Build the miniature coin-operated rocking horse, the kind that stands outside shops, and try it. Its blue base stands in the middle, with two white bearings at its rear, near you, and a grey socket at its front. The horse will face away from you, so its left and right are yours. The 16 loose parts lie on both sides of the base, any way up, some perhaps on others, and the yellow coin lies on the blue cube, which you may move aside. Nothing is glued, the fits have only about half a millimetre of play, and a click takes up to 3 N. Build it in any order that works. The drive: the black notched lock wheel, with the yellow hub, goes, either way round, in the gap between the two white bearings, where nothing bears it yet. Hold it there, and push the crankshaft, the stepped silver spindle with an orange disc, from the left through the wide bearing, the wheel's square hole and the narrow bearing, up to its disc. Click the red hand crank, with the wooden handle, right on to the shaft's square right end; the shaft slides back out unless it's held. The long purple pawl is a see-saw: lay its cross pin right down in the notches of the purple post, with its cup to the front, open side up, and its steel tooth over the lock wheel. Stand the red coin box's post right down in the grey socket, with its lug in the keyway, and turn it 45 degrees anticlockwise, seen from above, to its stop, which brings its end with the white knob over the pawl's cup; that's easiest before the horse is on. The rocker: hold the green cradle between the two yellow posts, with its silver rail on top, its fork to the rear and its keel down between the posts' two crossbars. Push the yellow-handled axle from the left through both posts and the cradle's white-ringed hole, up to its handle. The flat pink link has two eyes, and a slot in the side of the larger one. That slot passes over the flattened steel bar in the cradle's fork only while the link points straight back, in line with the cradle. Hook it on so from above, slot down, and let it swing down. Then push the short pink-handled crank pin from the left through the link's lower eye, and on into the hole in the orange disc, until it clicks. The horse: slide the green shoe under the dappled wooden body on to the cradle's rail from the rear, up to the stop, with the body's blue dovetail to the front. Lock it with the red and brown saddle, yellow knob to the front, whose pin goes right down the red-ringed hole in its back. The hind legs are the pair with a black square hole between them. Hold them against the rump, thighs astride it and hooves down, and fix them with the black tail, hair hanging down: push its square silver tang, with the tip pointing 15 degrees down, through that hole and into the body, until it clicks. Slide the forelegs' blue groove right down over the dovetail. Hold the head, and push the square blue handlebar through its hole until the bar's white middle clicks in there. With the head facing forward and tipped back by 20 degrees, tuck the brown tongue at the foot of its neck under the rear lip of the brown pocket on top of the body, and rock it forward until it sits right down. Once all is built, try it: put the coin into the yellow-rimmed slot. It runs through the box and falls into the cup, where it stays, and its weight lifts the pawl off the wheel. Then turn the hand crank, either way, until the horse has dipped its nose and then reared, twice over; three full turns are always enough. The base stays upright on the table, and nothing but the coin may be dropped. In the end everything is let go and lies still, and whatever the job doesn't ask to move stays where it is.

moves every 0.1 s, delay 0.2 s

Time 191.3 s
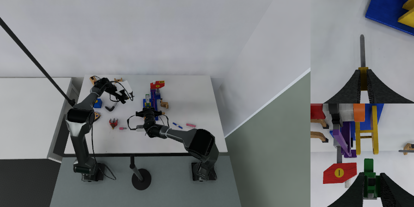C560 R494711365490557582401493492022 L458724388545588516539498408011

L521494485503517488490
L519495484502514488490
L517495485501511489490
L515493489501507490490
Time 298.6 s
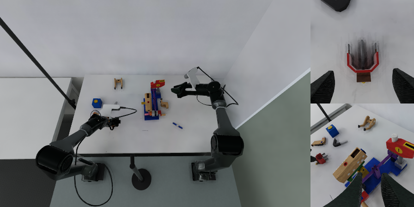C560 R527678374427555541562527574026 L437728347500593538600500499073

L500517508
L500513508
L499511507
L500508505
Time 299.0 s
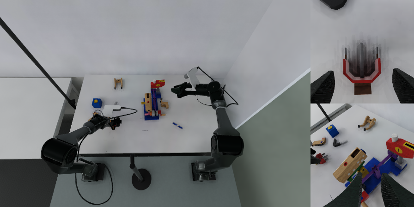C560 R527678374427555541562527574026 L437735349501593537600499500073

L499507504
L499507504
L500507504
L500506504
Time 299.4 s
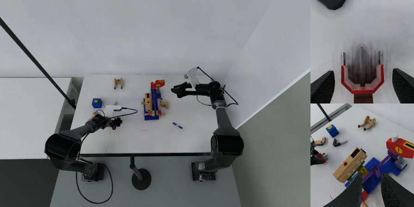C560 R527678374427555540562527574026 L437738351501593537600499500073

L500503503
L499500502
hold
hold
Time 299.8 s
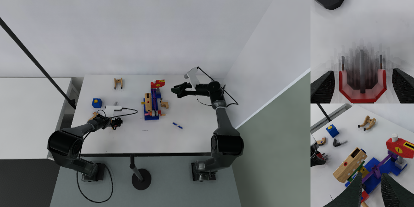C560 R527678374427555540562527574026 L437740352501593537600499500073

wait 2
L500499501501501500460
L500499500501501500460
L500499500501501500460
L500499500500500500460
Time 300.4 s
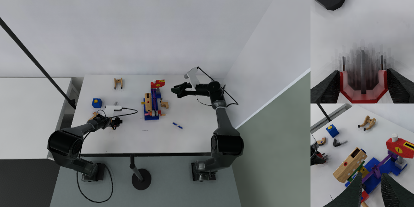C560 R527678374427555540562527574026 L437740352501593537600499500047

L500499500500500500460
L500499500500500500460
hold
hold
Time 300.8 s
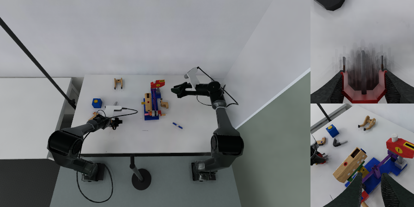C560 R527678374427555540562527574026 L437740352501593537600499499047

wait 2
L500488500
L500478500
L502470500500504502490
L506466501500507503490
L509474501500513507490
L511482501500518509490
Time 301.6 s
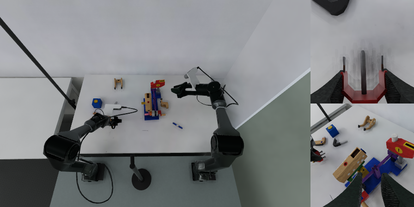C560 R527678374427555540562527574026 L437732352500593537600502496047

L513488501500521511490
L513490501500523513490
L513491502501523513490
L512491503501522513490
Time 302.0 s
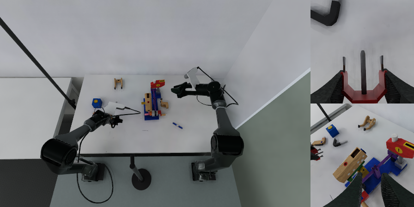C560 R527678374427555540562527574026 L440728351498593537596511476047

L512492503501522513490
L512492503501522514490
L512493503501522514490
L512494504501522515490
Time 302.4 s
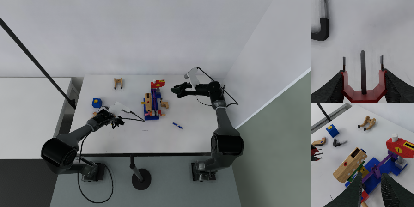C560 R527678374427555540562527574026 L444725352496592539585524454047

L511494504501522515490
L511494504501522515490
L511494505501522516490
L511493505502522516490
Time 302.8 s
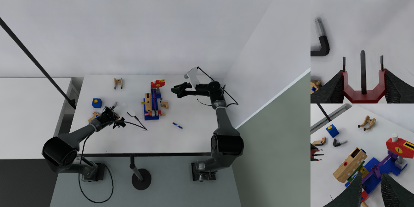C560 R527678374427555540562527574026 L447723353493590542568535436047

L510493505502521516490
L510492506502521517490
L510492506503520517490
L510491507503520517490
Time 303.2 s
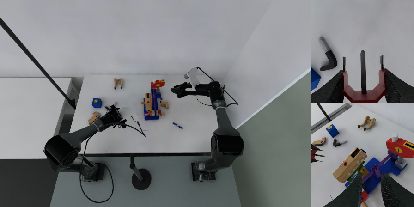C560 R527678374427555540562527574026 L451720354490588546545545423047

L510490507503520518490
L510489508503520518490
L511489508504520519490
L511488508504520519490
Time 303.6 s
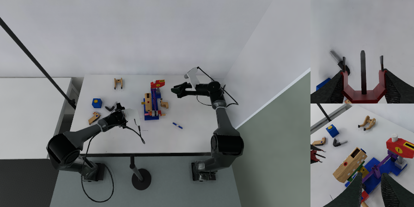C560 R527678374427555540562527574026 L455718356488585551519552417047

L511488508505519519490
L510487509505519519490
L511486509506518520490
L511485510506518520490
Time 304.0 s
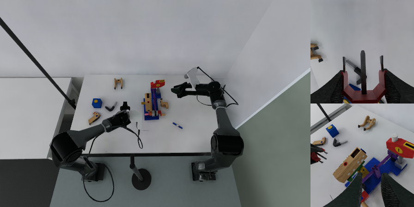C560 R527678374427555540562527574026 L460715358487581557491557418047

L511484510507517520490
L511483510507517521490
L512482510508517521490
L512481511508516521490
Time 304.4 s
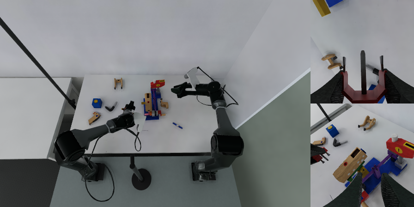C560 R527678374427555540562527574026 L465711360486576564465557426047

L513480511509516521490
L513479511509515522490
L513478511510515522490
L513477511511515522490
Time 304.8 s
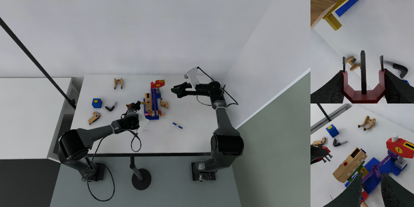C560 R527678374427555540562527574026 L471708362487569571441552438047

L514476511511514522490
L515475511512513523490
L515473510512513523490
L515472510513512523490
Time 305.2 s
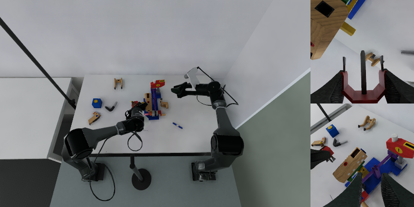C560 R527678374427555540562527574026 L477704364488562578421542455047

L515471509514512523490
L516471509514511523490
L517470508515511523490
L516470507515510521490
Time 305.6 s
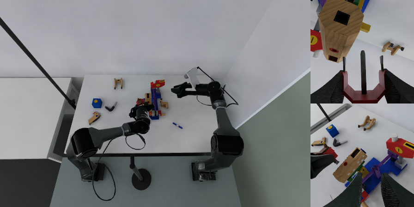C560 R527678374427555540562527574026 L485701366491553584407526473047

L509473506514506516490
L507477506513504514490
L506479506513503513490
L506480506513503512490
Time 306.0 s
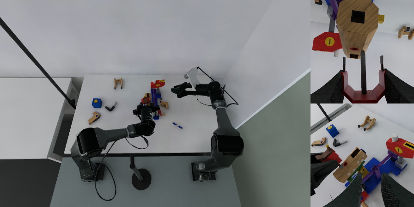C560 R527678374427555540562527574026 L491698367494546589402512487047

L504479505513502510490
L500481505511500507490
L497483505510498505490
L494485505510497503490
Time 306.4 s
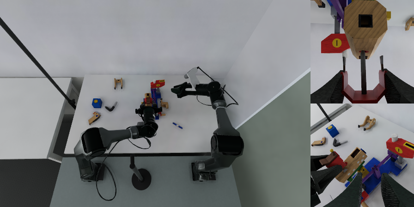C560 R527678374427555540562527574026 L494699368496542591400504493047

L494486505509497503490
L493486505509497502490
L493486504508497502490
L492486504508497502490
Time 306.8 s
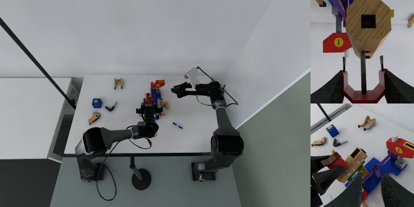C560 R527678374427555540562527574026 L495699368496540591400503494047

L493486503507497503490
L493486503507497503490
L493486503507497503490
L493487503507497502490
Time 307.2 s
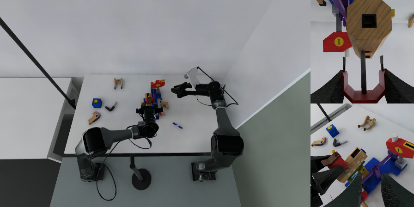C560 R527678374427555540562527574026 L495699369496539592400503494047

L493488502505497501490
L496491501504498500490
L498494500
L499496499
